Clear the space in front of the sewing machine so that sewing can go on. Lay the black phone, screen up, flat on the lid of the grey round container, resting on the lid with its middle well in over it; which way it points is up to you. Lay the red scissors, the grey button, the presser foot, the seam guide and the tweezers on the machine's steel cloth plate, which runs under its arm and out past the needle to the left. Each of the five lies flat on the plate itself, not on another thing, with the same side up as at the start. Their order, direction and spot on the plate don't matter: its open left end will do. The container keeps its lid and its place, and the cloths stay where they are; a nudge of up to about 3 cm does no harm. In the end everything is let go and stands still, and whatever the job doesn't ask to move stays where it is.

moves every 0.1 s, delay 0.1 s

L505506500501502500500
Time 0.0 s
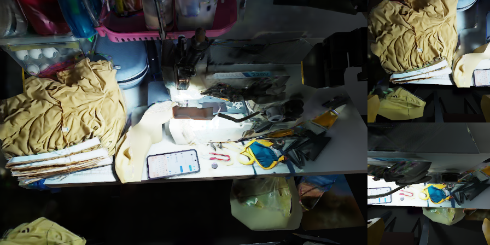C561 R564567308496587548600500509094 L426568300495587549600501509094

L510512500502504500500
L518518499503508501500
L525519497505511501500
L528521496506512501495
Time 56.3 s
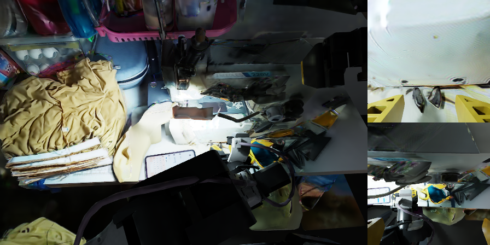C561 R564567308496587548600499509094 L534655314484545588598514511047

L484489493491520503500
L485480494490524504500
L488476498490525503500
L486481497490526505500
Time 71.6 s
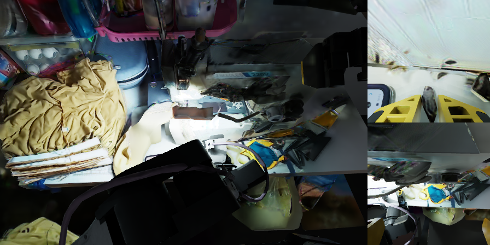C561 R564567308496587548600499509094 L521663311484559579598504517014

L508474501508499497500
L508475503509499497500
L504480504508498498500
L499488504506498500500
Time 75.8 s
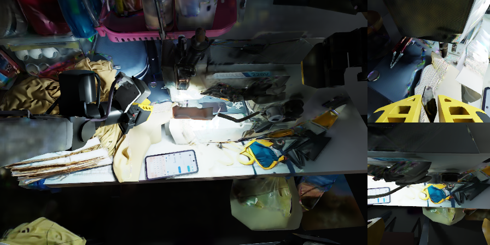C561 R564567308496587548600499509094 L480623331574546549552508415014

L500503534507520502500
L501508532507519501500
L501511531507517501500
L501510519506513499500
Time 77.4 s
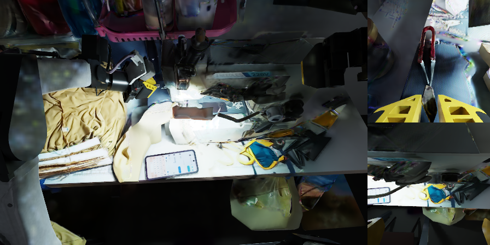C561 R564567308496587548600499509094 L481632354581551530525516405014

L502511496499503496500
L502511495498503496500
L502511495498503496500
L502511495498503496500
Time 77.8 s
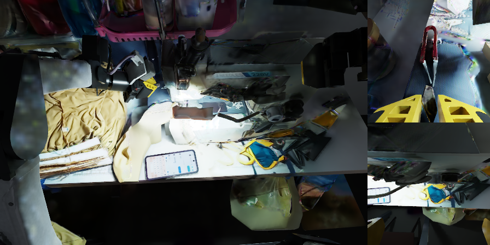C561 R564567308496587548600499509094 L481633354581550530525517405014

L501509496499503496500
L500504497500502497500
L499500499
hold
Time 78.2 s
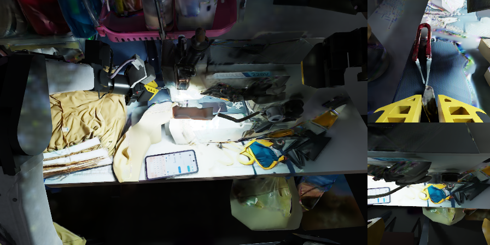C561 R564567308496587548600499509094 L482635353583548527523515404014

L498501500
L498501500
hold
hold
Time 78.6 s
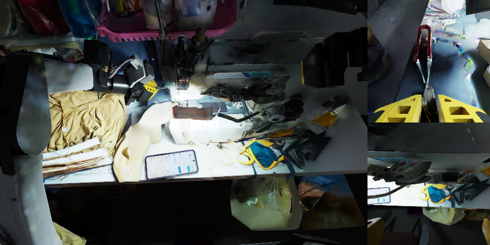C561 R564567308496587548600499509094 L482635354584547527523515404014

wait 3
L500501499500500501514
L500502499500500501510
hold
hold
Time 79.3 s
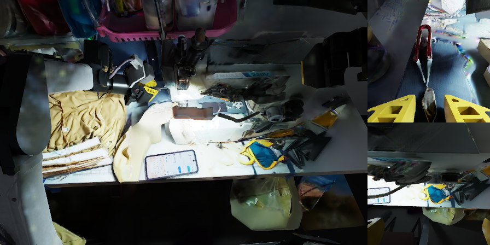C561 R564567308496587548600499509094 L482635354584547528523515404024

hold
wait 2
L500498500
L501494501
L501491501
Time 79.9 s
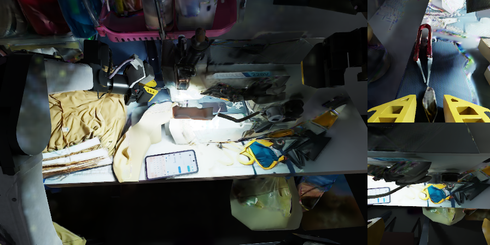C561 R564567308496587548600499509094 L482635353583548527523515404024

L501487501
L501486502
L501486503
L501486503
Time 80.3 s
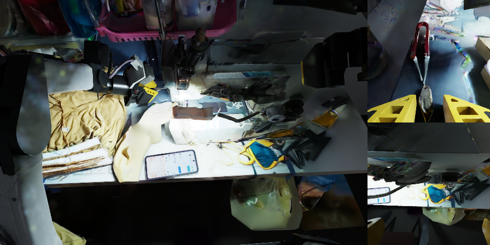C561 R564567308496587548600499509094 L482635353583548527523513404024

L501486503
L501486503
L501486503
L501486504
L501486505503500500500
L501486506503500500500
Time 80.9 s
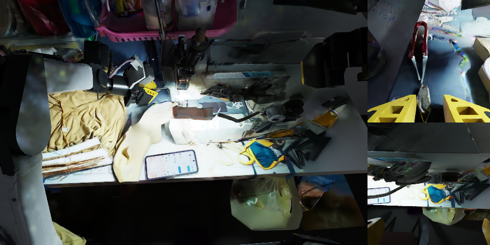C561 R564567308496587548600499509094 L482635352583549526523512403024

L501487505503500500500
L501491503
L501496501
hold
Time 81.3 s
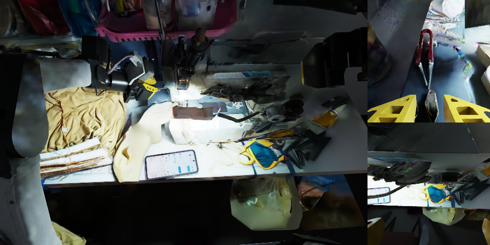C561 R564567308496587548600499509094 L482632354583548528523515404024

hold
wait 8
R503508499 L499496499
R506516499 L497490498
R510527497 L497484492501498499500
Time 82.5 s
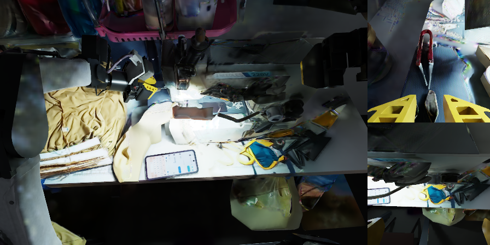C561 R564568308497587549600499508094 L482632353583549527523513404024

R512532495499499501500 L496478486503495498500
R512534493499498502489 L496480474502492497500
R511535494499497502489 L496489463497489497500
R510536494500497502485 L497500457493487496500
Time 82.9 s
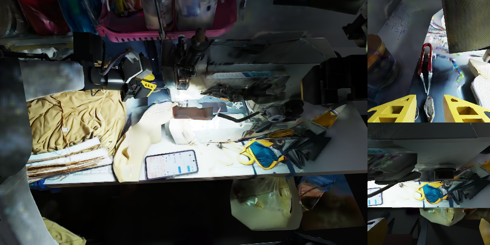C561 R569579307497588548600500506086 L481623349583545534527521406024

R510536494500496502490 L497506455492486496500
R510536494500496502487 L499508455491486496500
R509535494500496502491 L500510455491485496500
R509536494500496502486 L504512455491485496500
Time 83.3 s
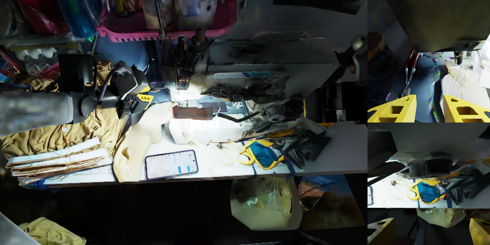C561 R575593306496588547600502506066 L480620335579541546542520411024

R509536494500496502490 L505515455491484496500
R509536495500496501487 L506518457491483496500
R509536495500496502491 L507520458491482496500
R510537495500497502486 L510524461490480496500
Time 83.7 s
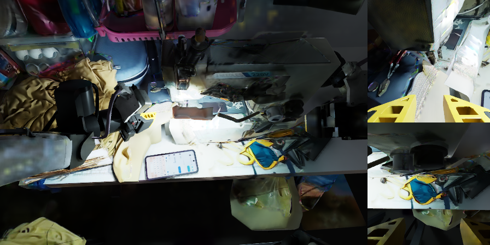C561 R579604305495588547600502506050 L483621323575537555552518417024

R510539495499497502490 L511527464490479497500
R509541494498497503487 L513531470489477498505
R509541494498496503491 L513533475489475499505
R509541494498496503500 L514534483490473499505
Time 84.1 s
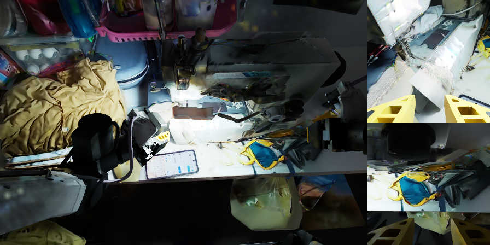C561 R584616304495588547600503506032 L492624311569536563563514424027

R508541494498496503500 L512539488489472500500
R508541494498497504500 L510544493488471502500
R508540494499497504500 L508541496489471502500
R508541494499497504500 L512532503493472501505
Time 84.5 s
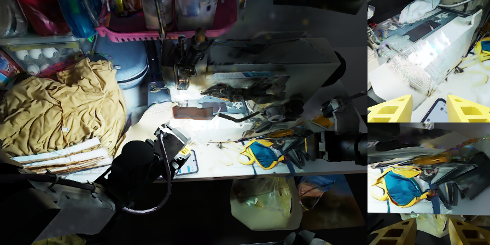C561 R590630303494589546600504506030 L504635305556543571577507436031

R507541494498497503500 L516525509496473500505
R506541494498497504500 L516525510496474500500
R506540493498497504500 L515527509495475500500
R506540493498497504500 L516526509496476500500
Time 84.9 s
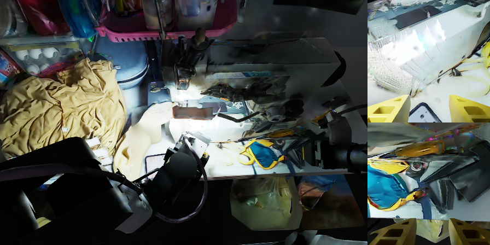C561 R594643303493589545600505506030 L514641307541547578587504452035

R506540493498497504500 L518525509497477499500
R504535494499497503500 L519525510497479499500
R501529494499497503500 L516524509497480499500
R498519494499497503500 L507519507499484499500
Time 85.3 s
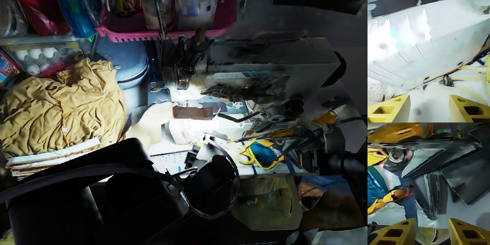C561 R598653302492590543600506507030 L524647309529551581594502465035

R496511495500498503500 L505518505500486499500
R496505497501498502500 L503519504499488501500
R495504498501498502500 L504521503499489502500
R495504497500498503500 L503518502500490501500
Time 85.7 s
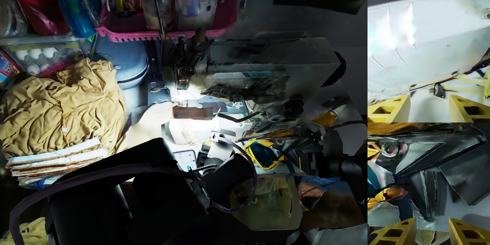C561 R599656302491590543600506508030 L529649312521552583597499476035

R495504497500499503500 L500517501500492501500
R495504497 L498517500500493502500
R496503498 L497518500500494503500
R496502498 L498518499500494504500
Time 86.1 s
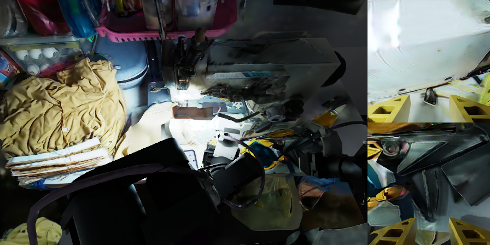C561 R598656301490590543599508508030 L532651313518552584598497481035

R497502498 L498518499499494504500
R499501499 L498518499500494503500
L496516499501495503500
L493516497500496504500
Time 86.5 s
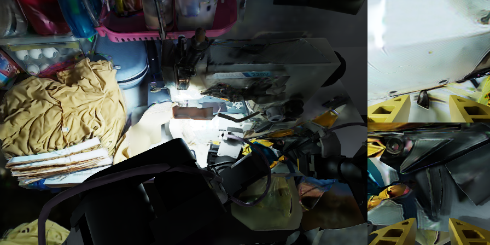C561 R597657301488590543599509509030 L535652314516553584599496484035

L491516496500497505500
L491514496501497504500
L492514497501497504500
L492514497501498504500
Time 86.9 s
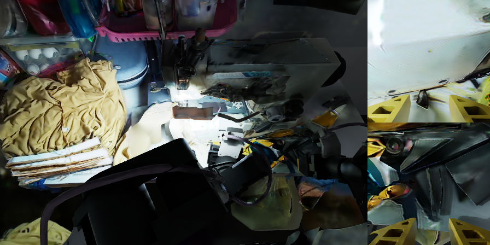C561 R597657301488590543599509509030 L535652314514553584599496485035

L493512497500498504500
L495506498
L497502499
L498502499
